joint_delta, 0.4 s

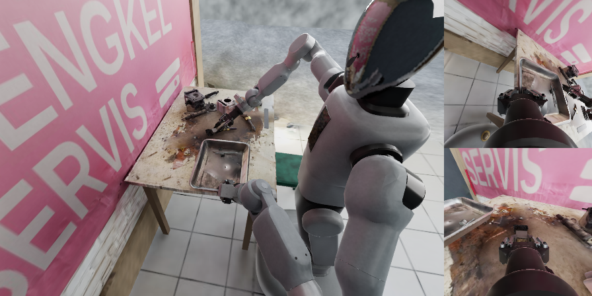R joints -128 -17 49 85 87 19 -22, 522 -407 18, 68 44 -59, 54 -84 0, 40. L joints 28 -36 29 -127 -118 7 -51, 417 34 51, 51 -47 -72, 3 -82 57, 12. Camera 304 545 803, 13 -71 -69, -98 -19 0

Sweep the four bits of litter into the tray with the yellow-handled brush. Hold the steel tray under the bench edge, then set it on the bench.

R491495503495503505500460 L497415517521534486448488
